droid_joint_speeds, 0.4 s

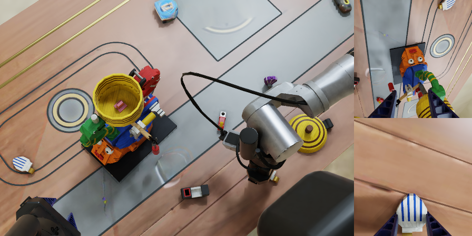R joints -80 -66 73 -130 -89 84 -28, 230 -172 12, -7 -3 -100, 37 -93 0, 33. L joints -73 98 -32 -109 111 82 -47, 397 257 276, 39 -24 -89, 92 17 35, 39. Camera 142 183 1201, 26 -21 -94, -63 -78 0

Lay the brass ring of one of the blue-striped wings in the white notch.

[-0.07, -0.04, -0.07, -0.03, -0.12, 0.05, 0.00, 1.00, 0.00, 0.00, 0.00, 0.00, 0.00, 0.00, 0.00, 0.63]
